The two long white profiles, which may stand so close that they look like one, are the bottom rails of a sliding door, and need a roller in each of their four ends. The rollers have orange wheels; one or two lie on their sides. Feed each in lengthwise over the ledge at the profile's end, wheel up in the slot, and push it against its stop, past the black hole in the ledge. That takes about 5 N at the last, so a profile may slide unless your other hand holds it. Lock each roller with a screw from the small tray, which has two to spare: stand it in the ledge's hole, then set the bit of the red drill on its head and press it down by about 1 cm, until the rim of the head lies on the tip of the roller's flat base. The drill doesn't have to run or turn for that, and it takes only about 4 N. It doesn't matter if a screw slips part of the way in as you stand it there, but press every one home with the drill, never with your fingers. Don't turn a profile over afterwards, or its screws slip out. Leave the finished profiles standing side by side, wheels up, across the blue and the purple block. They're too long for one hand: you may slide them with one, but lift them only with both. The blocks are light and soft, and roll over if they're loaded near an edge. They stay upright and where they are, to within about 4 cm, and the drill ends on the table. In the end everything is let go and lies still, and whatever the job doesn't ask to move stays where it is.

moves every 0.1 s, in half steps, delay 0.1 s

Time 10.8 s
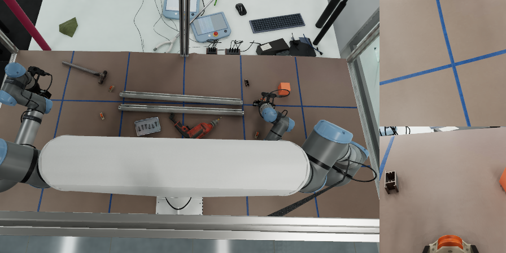C569 R629895452514572567598498482050 L293846430489599507596513474088

R506508500520504499490
R506508500518504499490
R506508500518504499490
R506508500516504499490
R506508500514504499490
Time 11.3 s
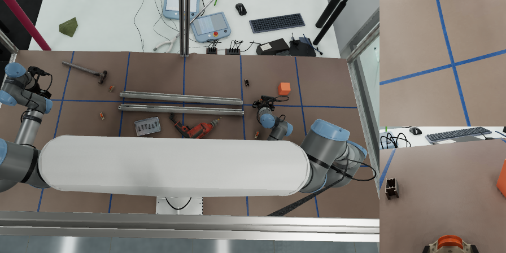C569 R629896452515566574598499480050 L293846430489599507596513474088

R506506500510502499490
R506504500506502500490
R504504500
R504502498
R504502498
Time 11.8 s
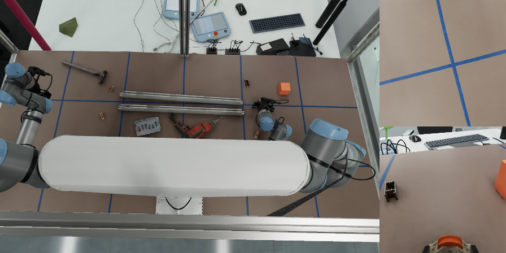C569 R630897452516562577598500479050 L293846430489599507596513474088

R504502498
R504502500
R504502500
R506502500
R504502500
R504500500
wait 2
R504500500500500500514
R504500500500500500512
R504500500500500500512
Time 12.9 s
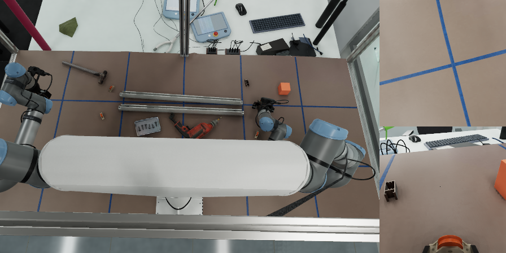C569 R630897452516562577598500479050 L293846430489599507596513474088

R504500500500500500512
R504488500500500500512
R504476500
R504464500
R502456500
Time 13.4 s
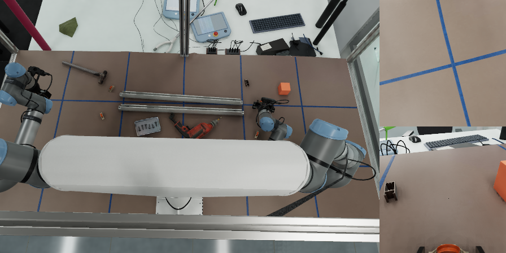C569 R630896452516562577598500479062 L293846430489599507596513474088

R502462500
R502468500494490496500
R502474500488480493500
R504482500481466487500
R504488500475458484500
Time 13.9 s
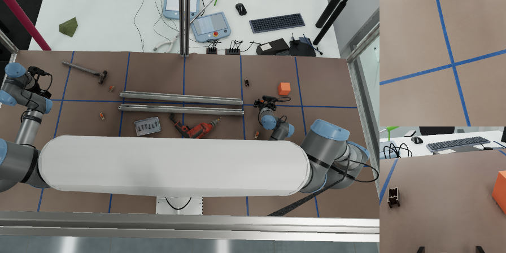C569 R630890452514564576599497484062 L293846430489599507596513474088

R506492500473452482500
R506496500471448482500
R508498499471446480500
R508500499469446480500
R506498500469446480500
